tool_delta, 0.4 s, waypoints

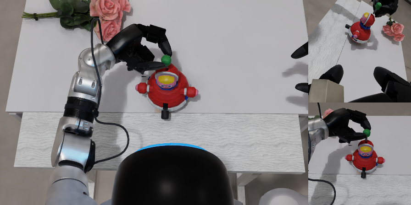R 249 643 304, -83 55 12, -15 -43 89, 49, tips -12 47 129, -16 105 126, -48 36 55. L -16 648 338, 87 0 -49, 49 -1 87, 18, tips 17 72 123, 17 96 127, 51 47 52. Camera 845, -6 93 35, 100 6 0

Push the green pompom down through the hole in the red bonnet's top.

R500500500500500500506t500501500i500499500 L505499499500500500482i500500500m500500500
